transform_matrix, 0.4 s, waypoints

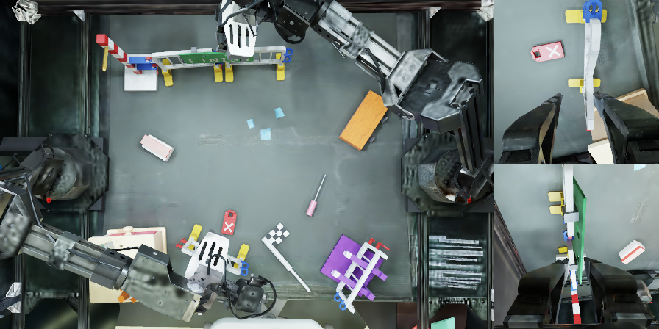R 272 65 181, -12 36 -92, -99 -4 12, 16. L -172 89 148, 3 -3 -100, -94 34 -4, 31. Camera 8 -8 853, 2 3 -100, 0 -100 -3
right matrix: -0.009 -0.992 -0.122 0.272 -0.932 -0.036 0.360 0.065 -0.362 0.117 -0.925 0.181; gripper: 0.016
left matrix: -0.345 -0.938 0.031 -0.172 -0.939 0.344 -0.032 0.089 0.020 -0.040 -0.999 0.148; gripper: 0.031

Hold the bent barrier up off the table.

right matrix: -0.019 -0.993 -0.119 0.271 -0.933 -0.025 0.359 0.063 -0.360 0.118 -0.926 0.185; gripper: 0.017
left matrix: -0.379 -0.926 -0.004 -0.191 -0.925 0.379 -0.015 0.088 0.015 -0.002 -1.000 0.147; gripper: 0.032
